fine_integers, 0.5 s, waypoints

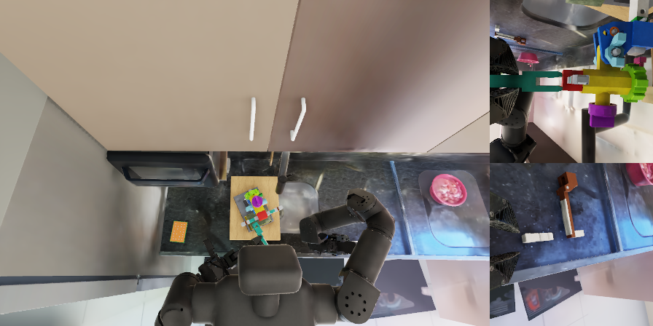R 201 -439 61, 7 -72 -69, -98 8 -18, 26. L 208 -16 218, 58 -81 -2, 6 2 100, 16. Camera 77 58 1347, 39 -1 -92, 0 -100 1
20070,-43895,6104,16412,-19259,8897,2577,20805,-1629,21843,15157,5326,4395,1606

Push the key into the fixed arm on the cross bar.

21309,-45701,4317,17315,-16758,7744,2654,20798,-1602,21774,15203,5331,4405,0
